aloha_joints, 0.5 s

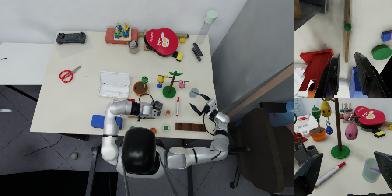R joints -35 -86 65 27 98 -31 61, 324 -279 150, 69 71 -18, 72 -70 -1, 82. L joints -110 21 -95 -2 -79 81 -22, 237 41 59, 1 17 -98, -100 2 0, 23. Camera -5 -18 1004, 35 2 -94, 6 -100 0
[-1.923, 0.371, -1.663, -0.030, -1.378, 1.418, -0.392, 0.28, -0.614, -1.501, 1.131, 0.477, 1.718, -0.538, 1.072, 0.99]

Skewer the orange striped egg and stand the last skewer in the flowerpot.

[-1.808, 0.334, -1.761, 0.022, -1.416, 1.308, -0.245, 0.22, -0.614, -1.502, 1.131, 0.477, 1.718, -0.539, 1.072, 1.00]
